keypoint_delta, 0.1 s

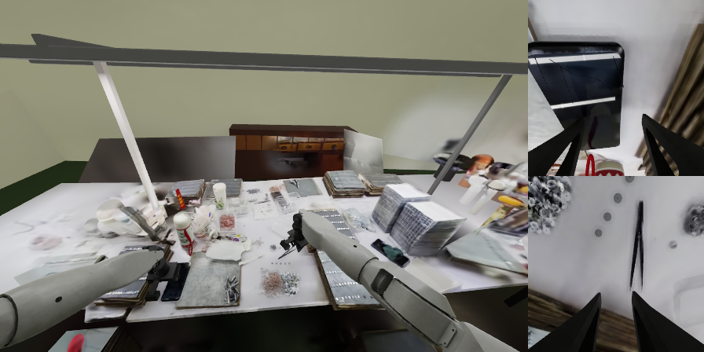R 190 770 559, 0 100 0, -55 0 83, 35. L -408 797 409, -2 99 14, -100 -1 -7, 67. Base. Camera 828, 1 52 86, 100 -2 0

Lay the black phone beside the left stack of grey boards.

R492500500501499497495499503 L500500500495499499504500499
